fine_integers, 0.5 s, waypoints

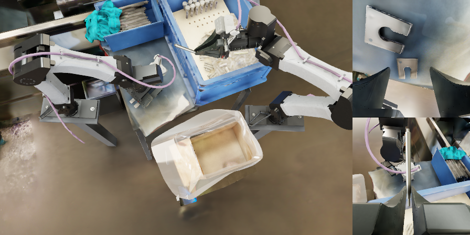R 134 -79 251, -13 98 -13, 98 14 12, 8. L 54 126 25, 18 -17 -97, -69 -72 0, 76. Camera -294 -30 1024, 26 1 -97, 4 -100 0
13399,-7929,25118,-11313,-14491,-11400,844,5376,12626,2536,28084,-11241,3486,7556

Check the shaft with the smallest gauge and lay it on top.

13382,-7948,25166,-11269,-14553,-11313,0,4819,13792,1465,28284,-11440,2891,7612
